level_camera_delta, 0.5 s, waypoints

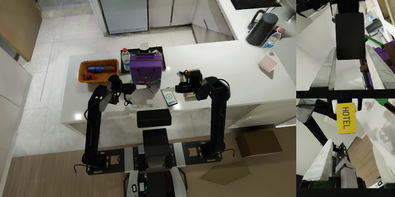R 83 869 504, -100 8 -2, 6 86 51, 65. L -38 851 519, 100 -2 5, -2 85 53, 45. Camera 1065, -2 89 46, 100 2 0

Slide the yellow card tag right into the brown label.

R480499495503494505501 L500500500500500500455
